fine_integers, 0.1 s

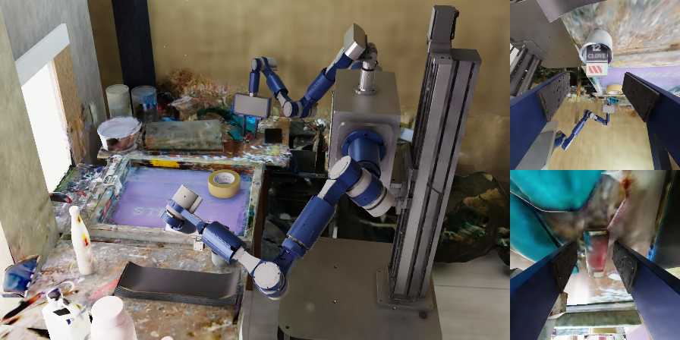R 428 -564 130, 5 25 -97, -98 18 -1, 43. L 408 283 291, -17 -68 -72, 98 -18 -6, 68. Camera 110 1492 1367, 12 -82 -56, -99 -14 0
42761,-56366,12994,-18770,22482,2367,4332,40760,28293,29102,19469,16706,-8471,6822

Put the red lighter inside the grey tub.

42761,-56366,12994,-18770,22482,2367,804,40562,28264,28890,19479,16797,-8453,6822
